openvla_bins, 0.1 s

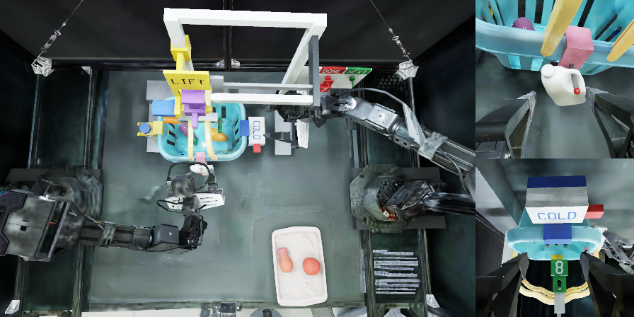R 83 -93 747, -80 7 59, -1 99 -14, 57. L -106 47 808, 6 -73 68, 98 -10 -20, 54. Camera 899, 3 -14 -99

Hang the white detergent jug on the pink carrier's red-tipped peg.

128 128 128 128 128 128 248 128 128 128 128 128 128 237
